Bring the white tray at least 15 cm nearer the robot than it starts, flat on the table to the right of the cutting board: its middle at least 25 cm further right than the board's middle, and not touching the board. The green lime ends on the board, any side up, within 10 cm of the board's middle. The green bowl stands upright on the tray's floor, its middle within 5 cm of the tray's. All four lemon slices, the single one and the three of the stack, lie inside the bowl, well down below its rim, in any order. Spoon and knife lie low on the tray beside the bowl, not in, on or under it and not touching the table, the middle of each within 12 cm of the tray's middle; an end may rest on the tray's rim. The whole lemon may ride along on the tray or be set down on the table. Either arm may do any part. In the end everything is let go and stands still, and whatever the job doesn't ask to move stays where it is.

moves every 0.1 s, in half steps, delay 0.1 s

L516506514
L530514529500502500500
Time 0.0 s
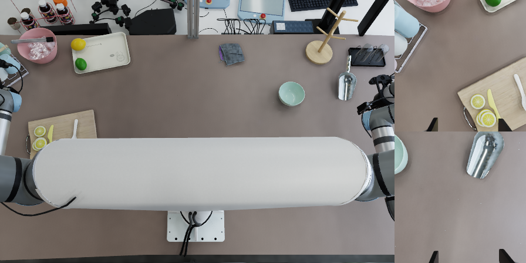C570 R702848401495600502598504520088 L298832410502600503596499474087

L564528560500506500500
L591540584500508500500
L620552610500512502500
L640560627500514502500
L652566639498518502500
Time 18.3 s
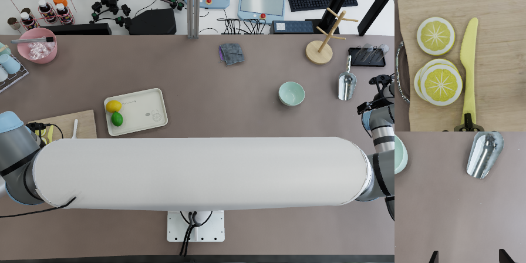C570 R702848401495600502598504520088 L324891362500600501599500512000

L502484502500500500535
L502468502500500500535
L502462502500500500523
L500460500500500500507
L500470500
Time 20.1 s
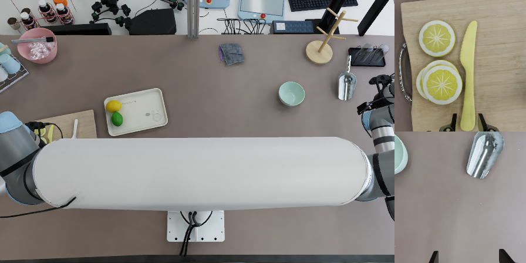C570 R702848401495600502598504520088 L324890362500600501599500512035

L502516500
L502510502
L502506502
hold
hold
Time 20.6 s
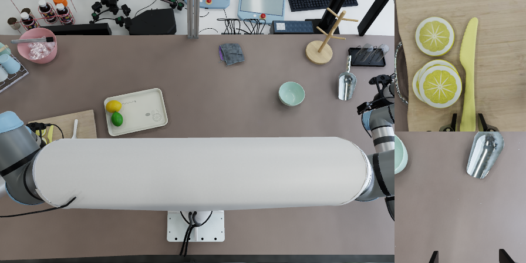C570 R702848401495600502598504520088 L324892362500600501599500512035

hold
hold
hold
L500498500500500500465
L500498500500500500465
L500498500500500500465
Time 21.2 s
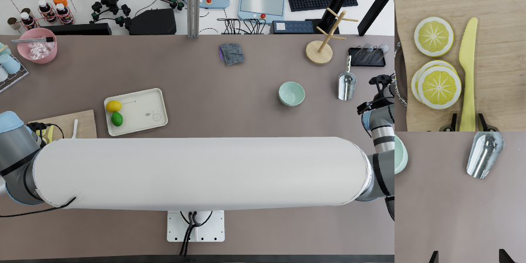C570 R702848401495600502598504520088 L324893362500600501599500512035

hold
L498498500500500500476
L498498500500500500476
L498500498500500500476
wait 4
L512476502
L524452503
L555412510
L581378516
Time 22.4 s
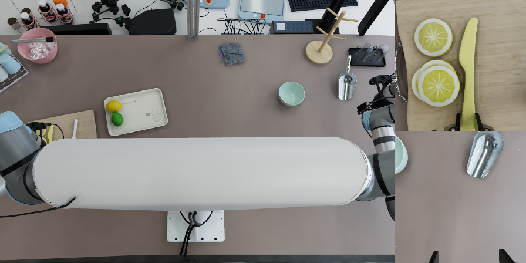C570 R702848401495600502598504520088 L326890362500600501599500512024

L623376532
L655382544500498500490
L683414560500496500490
L704442571
L715466579500494500490
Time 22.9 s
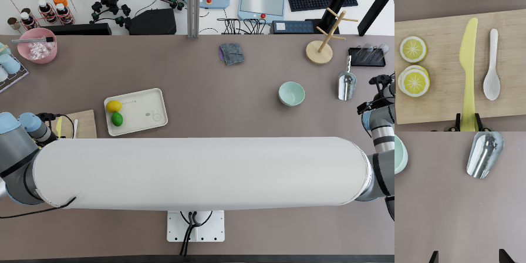C570 R702848401495600502598504520088 L344874367500600501599500512024

L720480584
L724488586500494500490
L726492587500494500490
L726494587500494500490
L728494587500492500490
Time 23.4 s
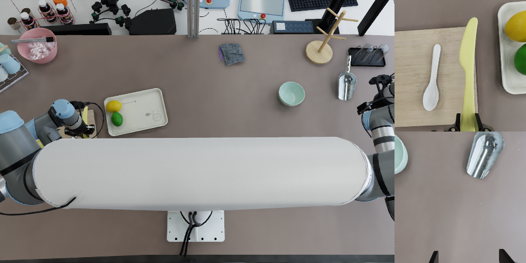C570 R702848401495600502598504520088 L377871380500600501599500515024

L728496587500492500490
L726496589500492500490
L726496589500494500490
L726496589500494500490
L726496589
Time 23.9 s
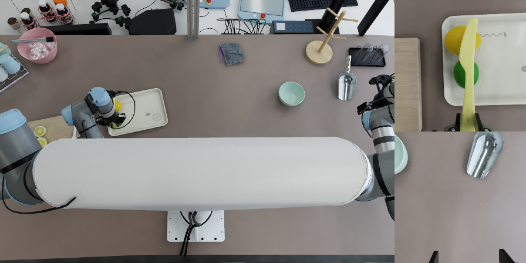C570 R702848401495600502598504520088 L411871393500600501598500519024

L726498589500494500490
L714520583
L705542580500494500490
L663576562
L623606546
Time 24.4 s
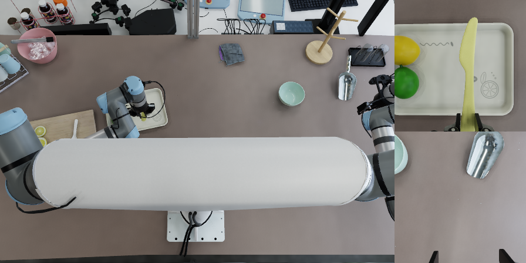C570 R702848401495600502598504520088 L443873406500600501598500522024

L579614529
L546616517
L525598510
L512578504
L506552503
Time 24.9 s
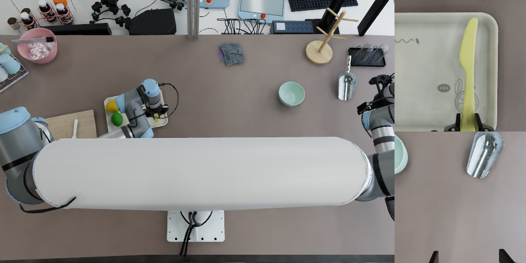C570 R702848401495600502598504520088 L455889411500600501597500523024

L504532501
L504516501
L504508501
hold
hold
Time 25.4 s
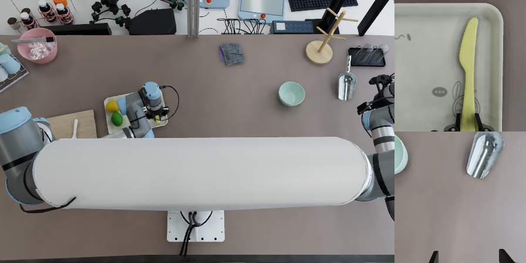C570 R702848401495600502598504520088 L455894411500600501597500523024

hold
hold
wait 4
L498498500500500500514
L498498500500500500514
L498476500500500500514
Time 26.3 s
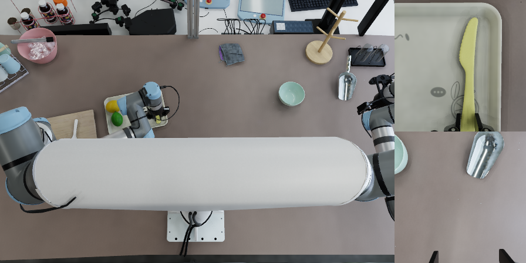C570 R702848401495600502598504520088 L456894411500600501597500523024

L498452500500500500514
L486408498500500500513
L474368498
L421370487500502500500
L374382476500504500500
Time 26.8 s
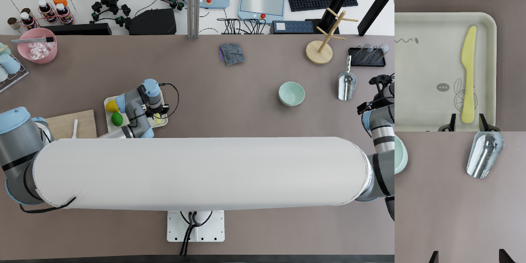C570 R702848401495600502598504520088 L454885411500600501597500523038

L327420467500508500500
L295454461500510500500
L280480457500512500500
L272494455500514500500
L268502453500514500500
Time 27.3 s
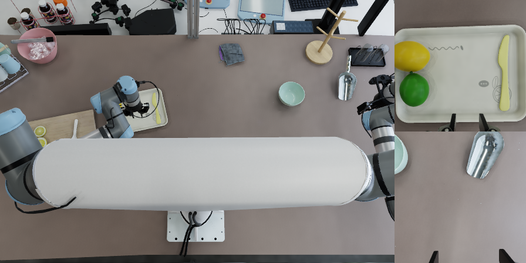C570 R702848401495600502598504520088 L429874406500600500598500519038

L266504453500516500500
L264506452500516500500
L264508452500516500500
L264508452500516500500
L264508452500514500500
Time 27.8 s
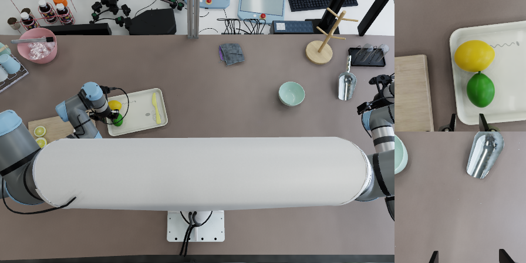C570 R702848401495600502598504520088 L394875399500600500599500511038

L276512454500512500500
L286518455500510500500
L323536463500508500500
L357550470500506500500
L404556480
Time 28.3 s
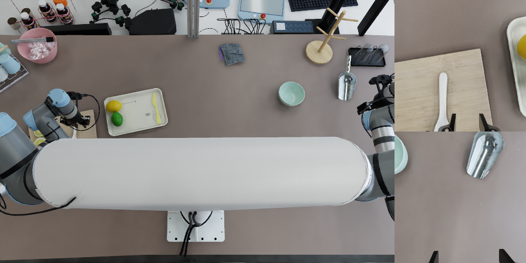C570 R702848401495600502598504520088 L362878393500600500600500504038

L441556488
L467542493
L482528495
L490516497
L496508499
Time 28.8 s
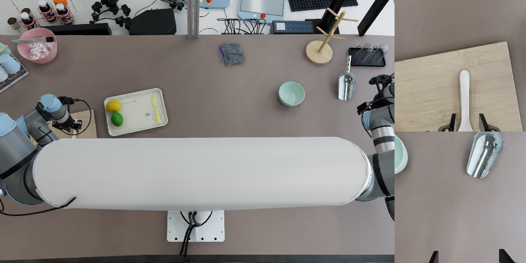C570 R702848401495600502598504520088 L353885391500600500600500503038

L498504500
hold
hold
hold
hold
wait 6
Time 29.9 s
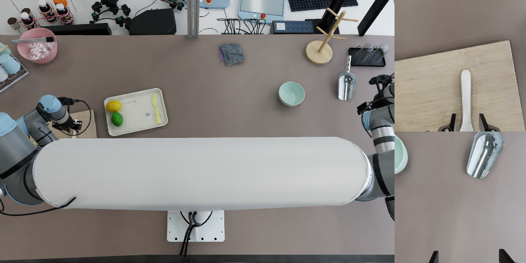C570 R702848401495600502598504520088 L353886390500600500600500503038

hold
L499516506500498500506
L498532512500498500506
L497538510500496500506
L497542508500496500506
L497532504
L500522502
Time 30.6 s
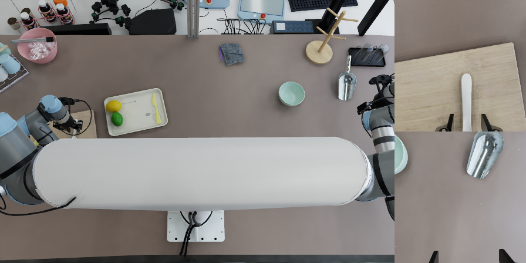C570 R702848401495600502598504520088 L353889392500600500600500504044

L500514500
L500508498
L500506498
L498504498
hold
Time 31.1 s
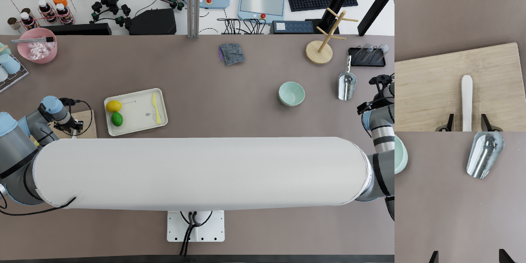C570 R702848401495600502598504520088 L353891392500600501600500505044

hold
hold
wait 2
L500500500500500500460
L500500500500500500460
L500500500500500500460
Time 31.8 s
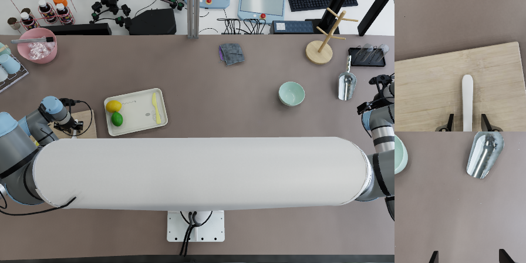C570 R702848401495600502598504520088 L352891392500600500600500505044

hold
L500500500500500500468
L500500500500500500483
L500500500500500500486
L500500500500500500486
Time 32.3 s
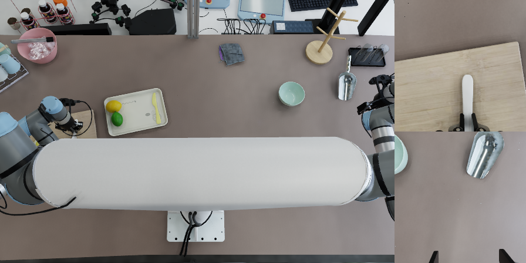C570 R702848401495600502598504520088 L352891392500600500600500505013

L500472500500500500486
L500444500
L523398509
L546364519500498500490
L600376538500496500490
L644398555500492500490
L684432571500490498490
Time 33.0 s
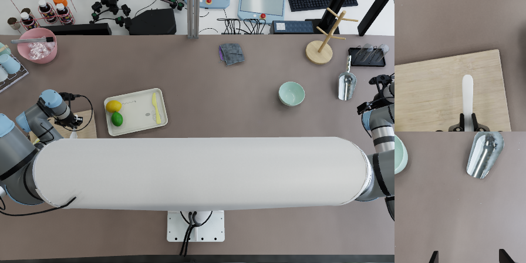C570 R702848401495600502598504520088 L358878394500600500600500506013

L707458578500488498490
L721476582500488500490
L728486585500486500490
L730492585500486500490
L730496585500484500490
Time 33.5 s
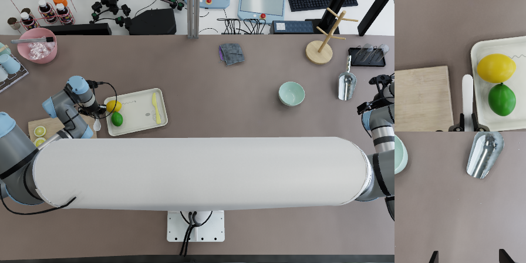C570 R702848401495600502598504520088 L388871406500600500599500512013

L732498586500486500490
L732498586500486500490
L725514582500486500490
L719530580500488500490
L677568566500490500490
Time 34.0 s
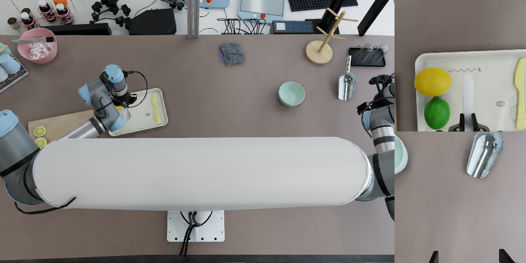C570 R702848401495600502598504520088 L422872419500600500598500519013

L638600550500492500490
L590614533
L554618518
L529600508
L514580504
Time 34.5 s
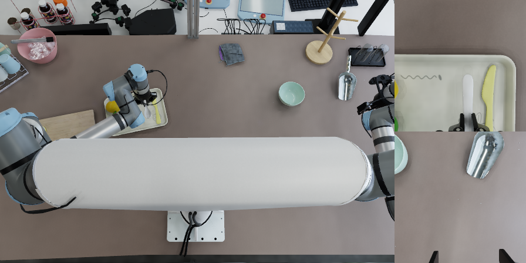C570 R702848401495600502598504520088 L441885426500600500597500523013

L508554501
L504532501
L504518501
L502508500
L502504500
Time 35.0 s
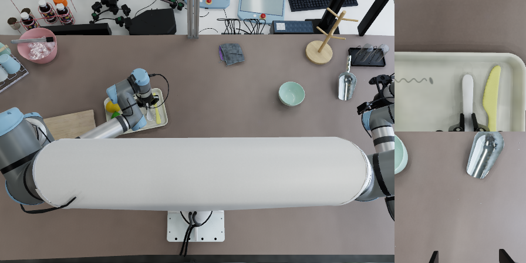C570 R702848401495600502598504520088 L442894427500600500597500523013

hold
hold
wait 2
L500498500500500500540
L500498500500500500540
L500478500500500500540
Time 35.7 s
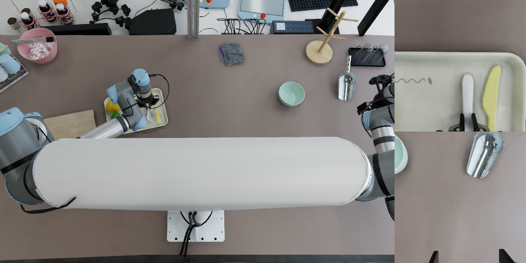C570 R702848401495600502598504520088 L442894427500600500597500523013

L500458500500500500540
L489418494500500500540
L475384490500500500540
L428384469500496500535
L388394450500494500534
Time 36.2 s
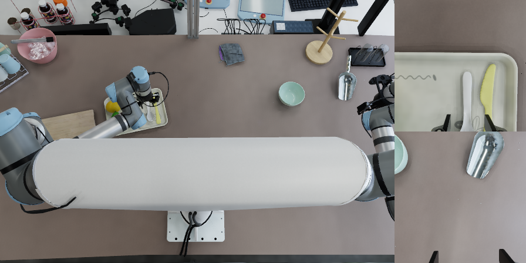C570 R702848401495600502598504520088 L442886426500600500597500523056

L350426432500492500528
L326454419500488500515
L324478418500488500500
L330496419500488500500
L358516433500492500500
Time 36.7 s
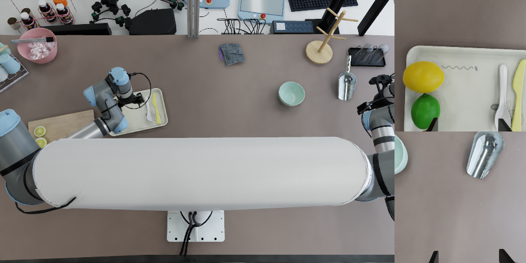C570 R702848401495600502598504520088 L421876416500600500596500527087

L385532445500494500500
L422540465
L450542479
L473534488
L485524494
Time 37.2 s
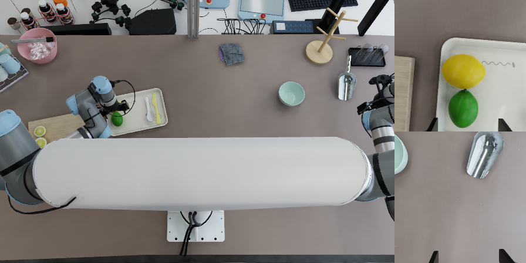C570 R702848401495600502598504520088 L405880409500600500595500530087

L492514497
L494508497
L496504497
hold
hold
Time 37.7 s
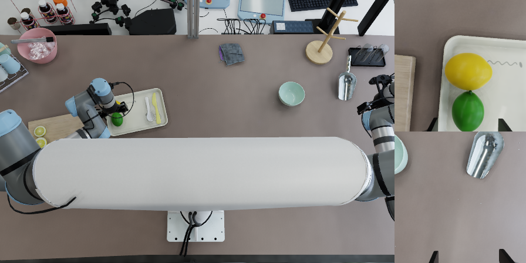C570 R702848401495600502598504520088 L404883408500600500595500530087

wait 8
L504516501
L508534499
L508550497
L507560497500498500500
L503554496
L500548498
